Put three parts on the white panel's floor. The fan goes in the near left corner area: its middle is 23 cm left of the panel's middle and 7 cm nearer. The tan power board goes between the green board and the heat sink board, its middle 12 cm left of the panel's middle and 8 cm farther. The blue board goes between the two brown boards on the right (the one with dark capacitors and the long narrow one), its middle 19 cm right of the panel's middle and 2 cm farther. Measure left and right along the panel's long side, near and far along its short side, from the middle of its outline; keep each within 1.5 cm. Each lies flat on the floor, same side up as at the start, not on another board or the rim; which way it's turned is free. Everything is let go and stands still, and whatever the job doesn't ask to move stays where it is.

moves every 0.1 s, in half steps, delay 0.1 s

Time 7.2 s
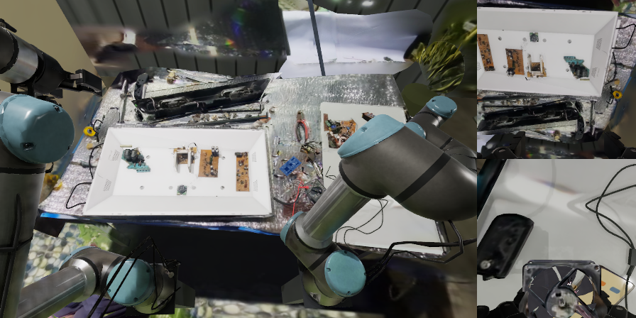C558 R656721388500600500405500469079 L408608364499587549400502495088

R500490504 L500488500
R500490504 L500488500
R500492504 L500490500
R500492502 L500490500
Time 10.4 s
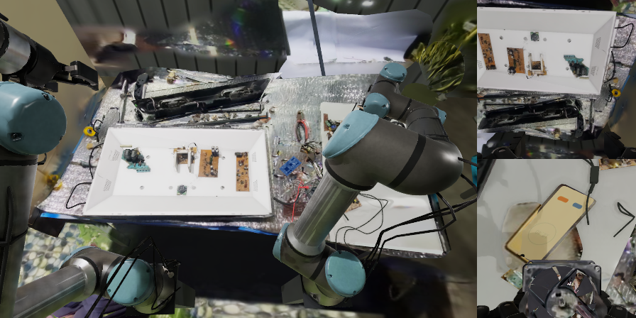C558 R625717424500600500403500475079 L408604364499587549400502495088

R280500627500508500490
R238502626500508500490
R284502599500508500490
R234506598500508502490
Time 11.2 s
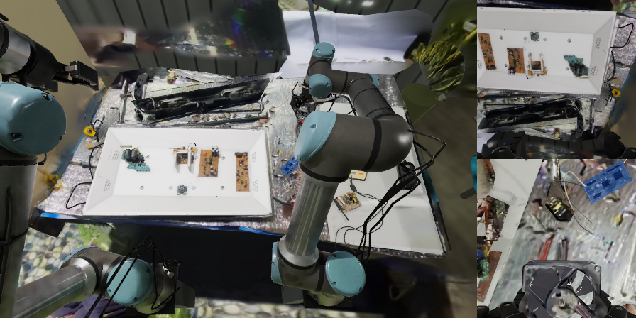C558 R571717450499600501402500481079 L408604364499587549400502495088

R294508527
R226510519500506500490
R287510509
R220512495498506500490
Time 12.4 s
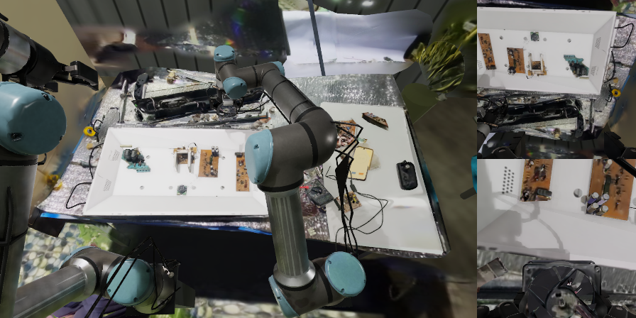C558 R483720447499600501401499489079 L408604364499587549400502495088

R301516416
R255520379498506500490
R314516402
R274520364498506500490
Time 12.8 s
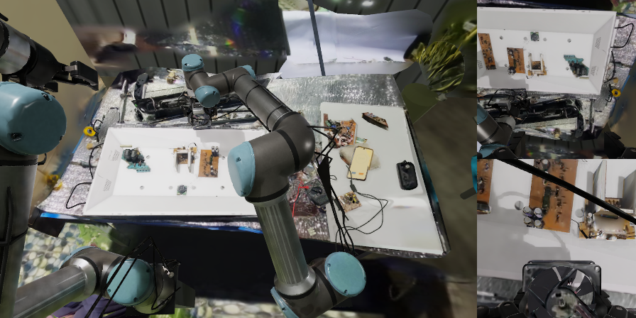C558 R456722436498600501400498491079 L408604364499587549400502495088

R328516393
R294522355500506500490
R272524322500508500490
R315522350500506500490
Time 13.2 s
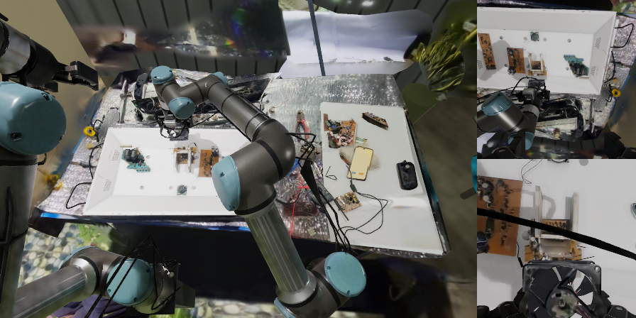C558 R431724421498600500400498493079 L408604364499587549400502495088

R306524326498506500490
R313524312498506500490
R355520351
R358520339
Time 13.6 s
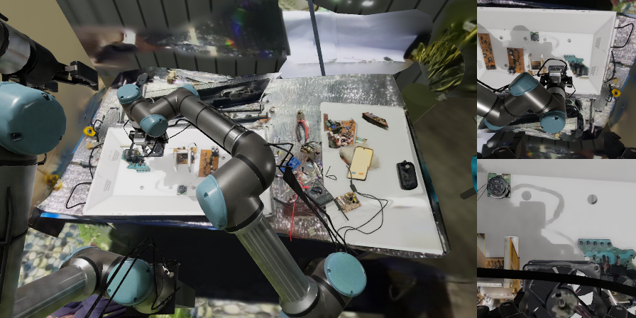C558 R405726398498600500400498496079 L408604364499587549400502495088

R369520342500504500490
R379520344500504500490
R396518359
R423514391
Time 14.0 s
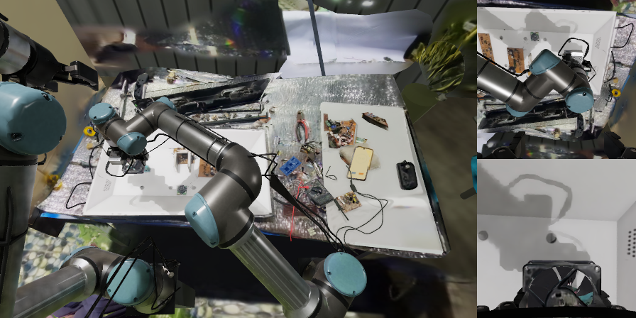C558 R391728382498600500400498498079 L408604364499587549400502495088

R450510429
R473508458
R487506479
R495506490
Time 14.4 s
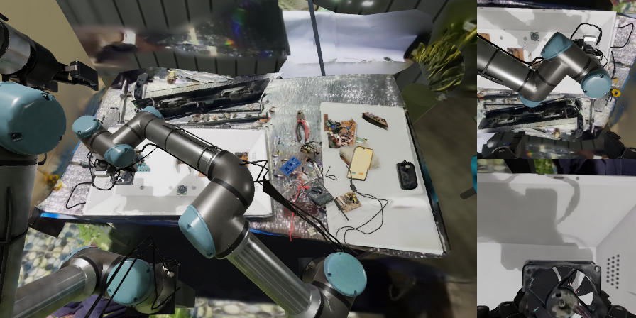C558 R384729372498600500400498498079 L408604364499587549400502495088

R498504496
R500504498
hold
hold
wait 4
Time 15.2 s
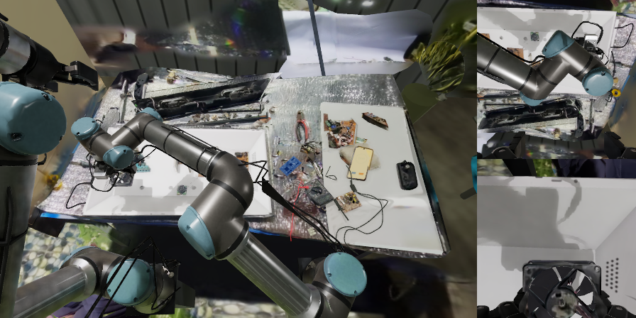C558 R383730371498600500400498498079 L408604364499587549400502495088

R500512500500502500490
R500524498500504500490
R500528498
R500536496
R500540496500504500490
R500540496
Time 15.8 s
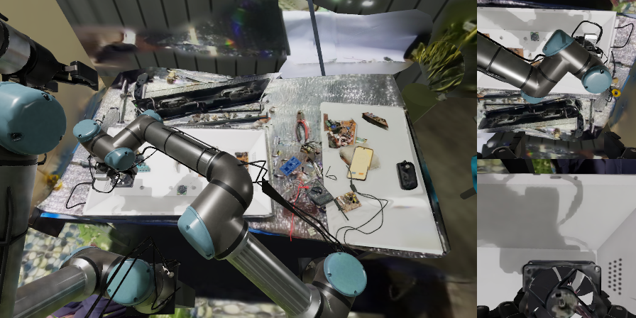C558 R384733370498600500400498500079 L408604364499587549400502495088

R500544498
R500546498
R500544498
R500544498
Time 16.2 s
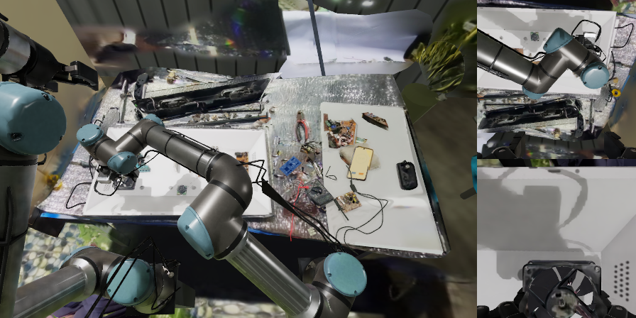C558 R384738370498600500400498501079 L408604364499587549400502495088

R500546500
R500544500
R500540500
R500534500
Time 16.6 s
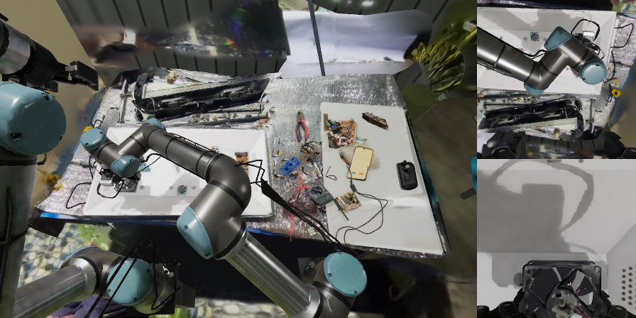C558 R384743370498600500400498501079 L408604364499587549400502495088

R500526500
R500520500
R500512500500502500514
R500508500500502500509
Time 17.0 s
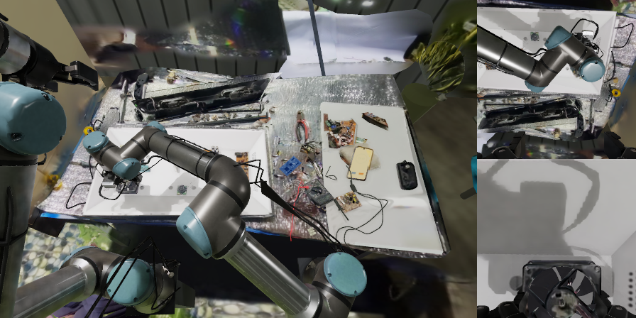C558 R384746370498600500400498501079 L408604364499587549400502495088

R500504500500502500509
R500502500500500500509
R500502500500500500508
hold
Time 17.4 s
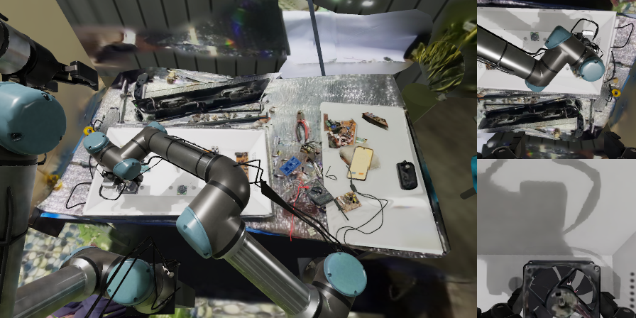C558 R384747370498600500400498502087 L408604364499587549400502495088

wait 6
R500492500
R500484500
R500456500
R500430500
R498400502
R498384502
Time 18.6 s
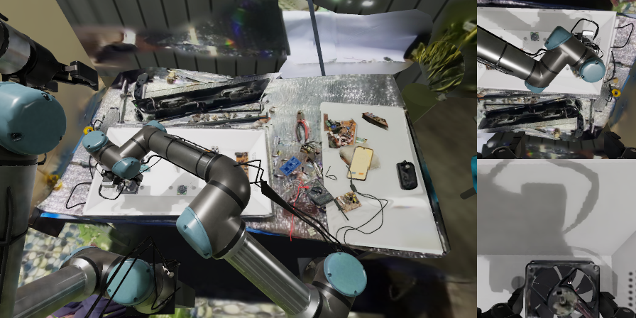C558 R384744370499600500400499502087 L408604364499587549400502495088

R509374513500500502471
R519370523500500502471
R524386528500500502471
R524402532
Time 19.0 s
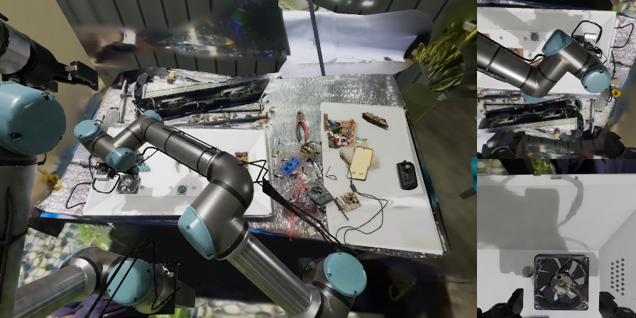C558 R385731371498600500400498501080 L408604364499587549400502495088

R519432523500500500486
R511454517
R507470510
R504482506
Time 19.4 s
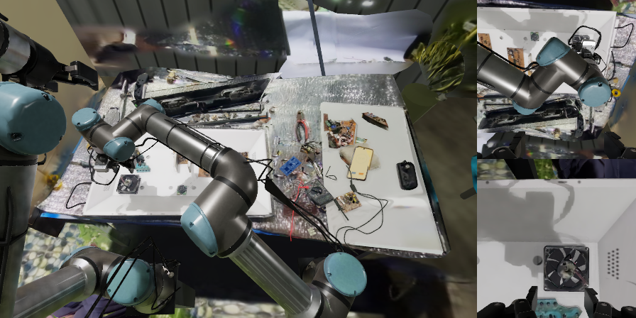C558 R387722373498600499400499501058 L408604364499587549400502495088

R502486504
R500488504
R500490504
R500494502
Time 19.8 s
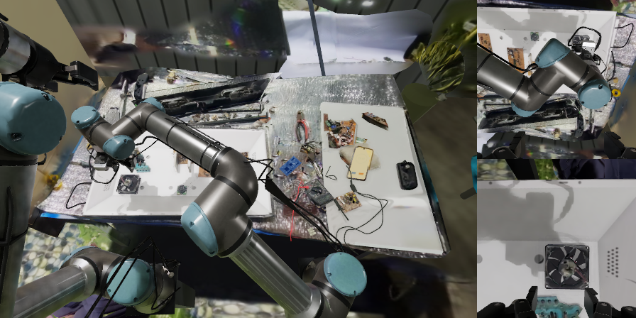C558 R387721374499600499400499501058 L408604364499587549400502495088

hold
hold
hold
hold
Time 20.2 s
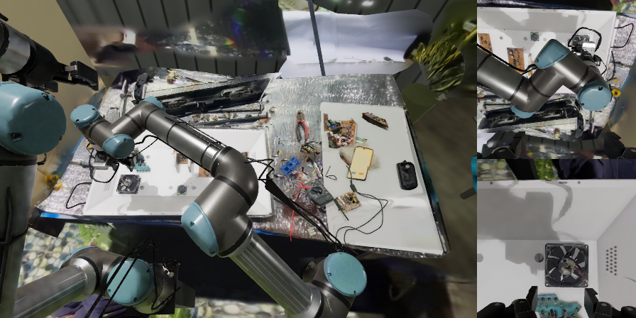C558 R387720374498600500400498501058 L408604364499587549400502495088

hold
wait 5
R507500508500502500500
R528498532500504500500
R562496568500510500500
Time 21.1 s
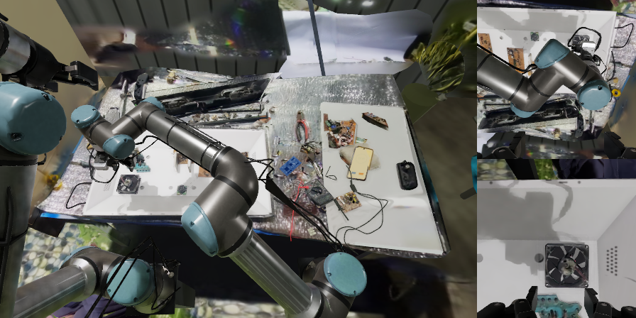C558 R388721374498600500400498501058 L408604364499587549400502495088

R606492609500516500500
R655490646500522500500
R708490675500528500500
R674492643500522500500
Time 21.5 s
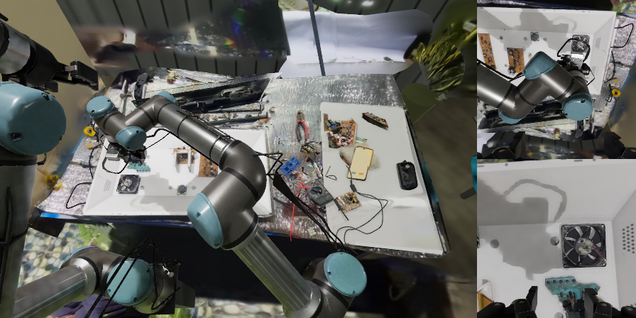C558 R399720386499600500400499508058 L408604364499587549400502495088

R713492651500526500500
R753494652500530500500
R711496619500526500500
R757498620502530500500
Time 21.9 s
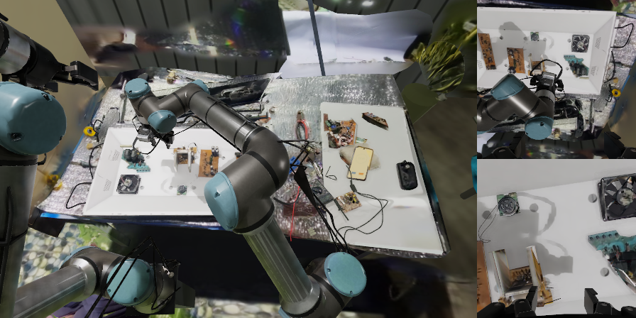C558 R424719405499600500402499519058 L408604364499587549400502495088

R693500584502522500500
R747504583500528500500
R796508574500534498500
R747508555500528498500
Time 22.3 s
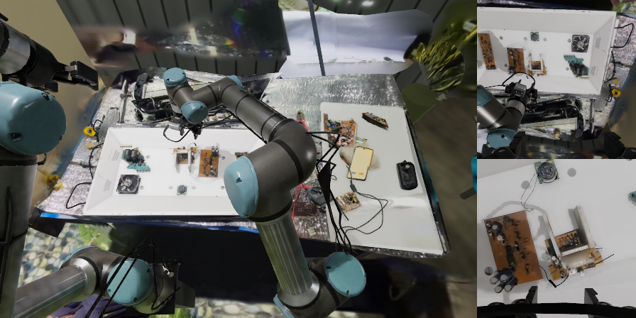C558 R452719417499600500404499530058 L408604364499587549400502495088

R788512540500534498500
R713510521500524500500
R752516503500530500500
R782522481500534500500
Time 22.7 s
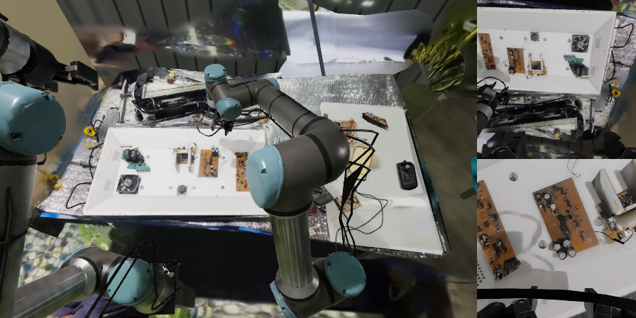C558 R484721423499600500409499542058 L408604364499587549400502495088

R732518478500528500500
R751524455500530500500
R753530431500532500500
R698524440500526500500
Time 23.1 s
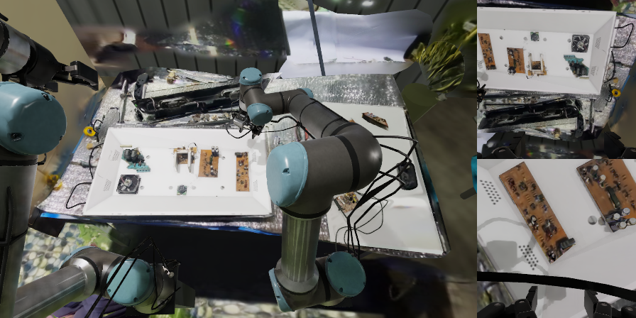C558 R514723420499600500415499553058 L408604364499587549400502495088

R701530422500528500500
R690532409500528500500
R683534399500528498500
R665534396500526498500
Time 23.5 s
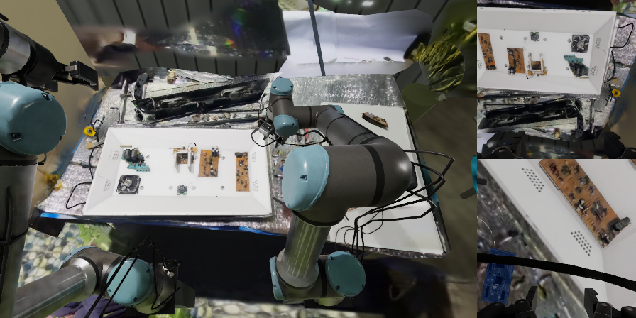C558 R539727412499600500422499563058 L408604364499587549400502495088

R634530406500522498500
R597524426500518500500
R561516452500512500500
R536508472500506500500
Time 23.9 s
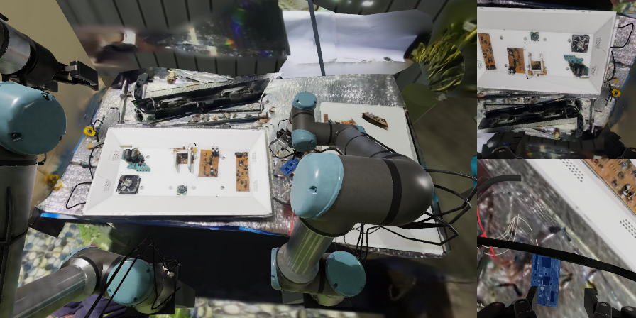C558 R556730400500600500429500570058 L408604364499587549400502495088

R519504485
R508502495
R504500498
hold
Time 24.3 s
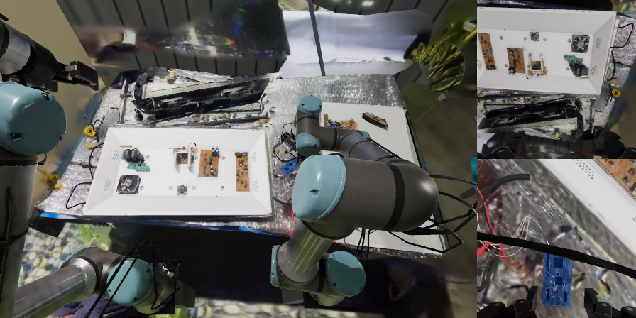C558 R559731398500600500430500571058 L408604364499587549400502495088

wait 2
R502512500
R502524500500502500500
R502528500
R502538500498504500500
R502542500
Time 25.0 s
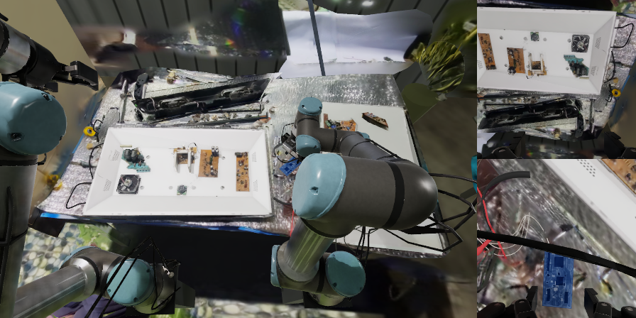C558 R560733398500600500430500572058 L408604364499587549400502495088

R502540500
R502544500500504500500
R502546500
R502546500
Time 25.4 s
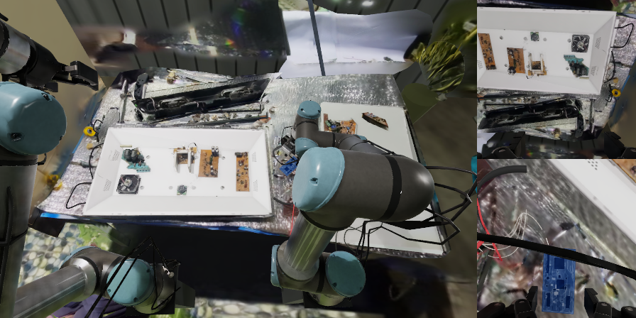C558 R560738398500600500431500573058 L408604364499587549400502495088

R502548500
R502548498
R500550498
R500542498
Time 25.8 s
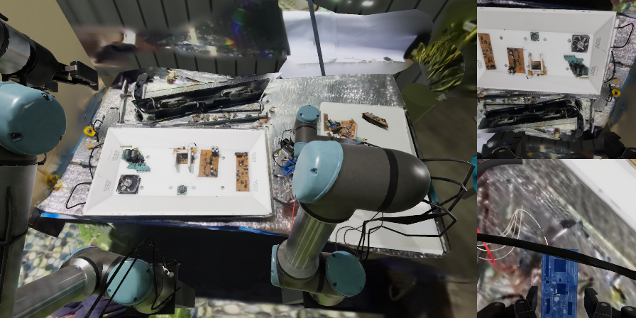C558 R561743398500600500432500573058 L408604364499587549400502495088

R500536498
R500530500
R498524500
R498520500
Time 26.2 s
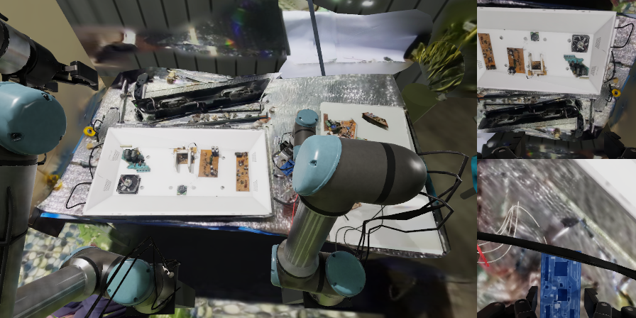C558 R561747398500600500432500573058 L408604364499587549400502495088

R498516500
R498512500
R498508498498502500494
R498504498498502500494
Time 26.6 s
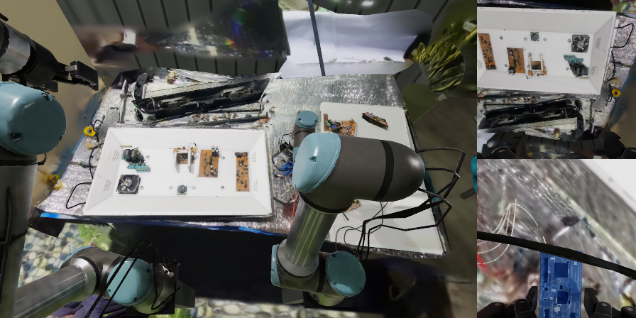C558 R561749398500600500432500573058 L408604364499587549400502495088

R498502498498502500485
R498502500500502500485
R498500502500500500460
R500500502500500500460
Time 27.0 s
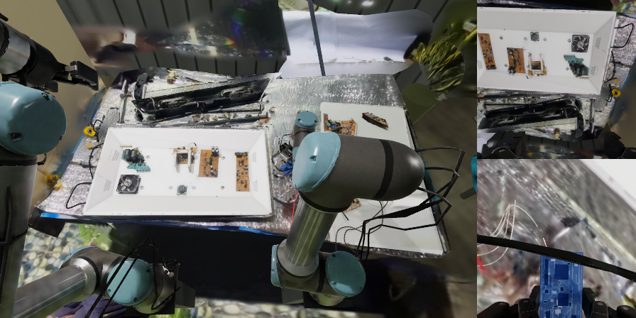C558 R561750398500600500433500574050 L408604364499587549400502495088

R500494500500500500460
R500494500500500500460
R500494500500500500460
R500494500
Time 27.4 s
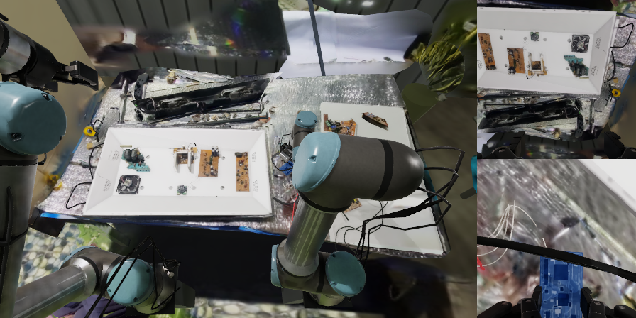C558 R561750398500600499433501574048 L408604364499587549400502495088

R500494500
R500496500
hold
R500490500
R500484500
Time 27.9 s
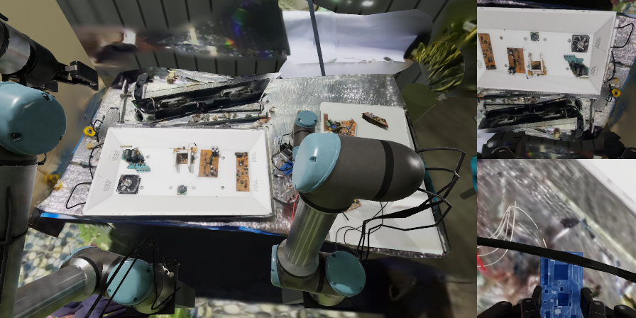C558 R560749398500600500433500574048 L408604364499587549400502495088

R500458500
R500434500
R502404502
R500382502
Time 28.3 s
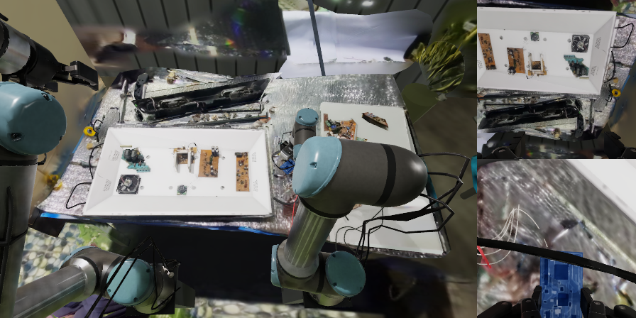C558 R560745397500600500433500574048 L408604364499587549400502495088

R482366505
R463358508
R457378507
R457400507
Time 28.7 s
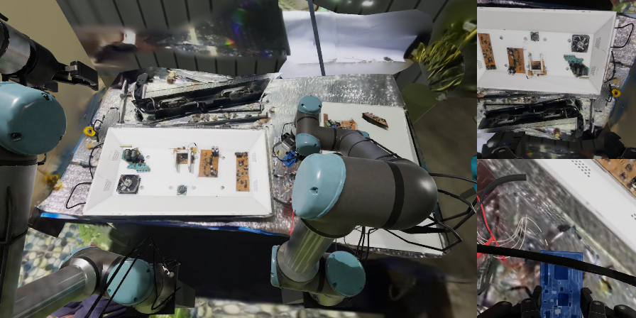C558 R559730398500600500433500574048 L408604364499587549400502495088

R468432504
R480460503
R488478501
R494490502
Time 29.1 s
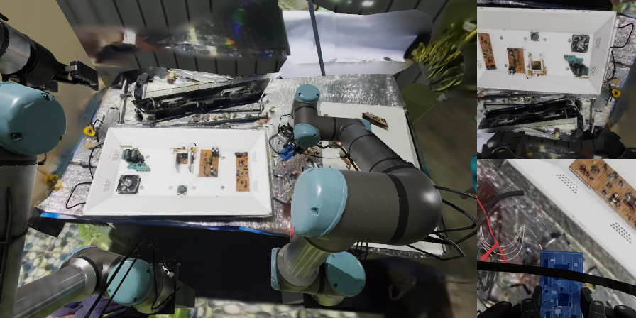C558 R555720399500600500433500574048 L408604364499587549400502495088

R498496502
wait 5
R474504504500490500490
R403514514500462502490
R302528520502426502490
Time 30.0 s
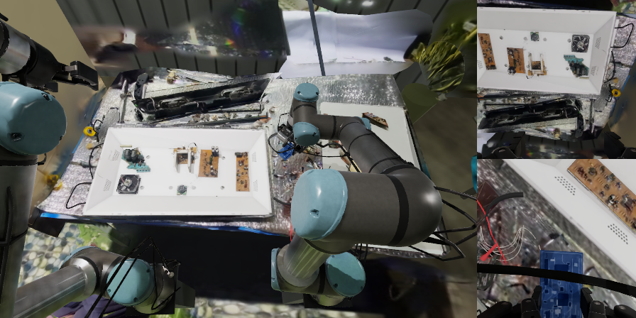C558 R553719399500600500432500573048 L408604364499587549400502495088

R203546510502392504490
R239540504502406502490
R197550477502394502490
R275540474500422502490
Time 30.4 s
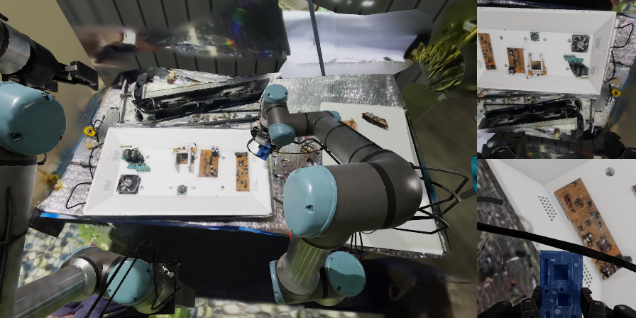C558 R526723401499600500411499545048 L408604364499587549400502495088

R260544453500418502490
R297540451500430502490
R348530459500448502490
R402520470500466502490
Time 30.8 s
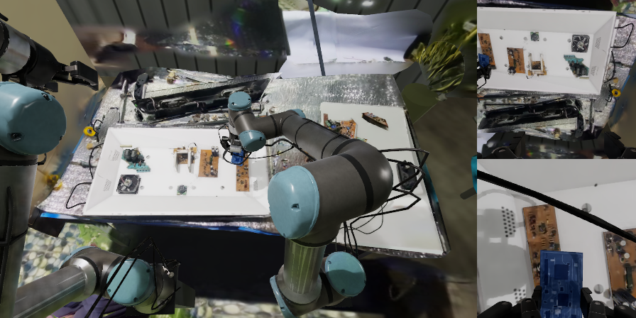C558 R498728397498600500401498513048 L408604364499587549400502495088

R447512483500482500490
R475506490500492500490
R488504495
R494502498
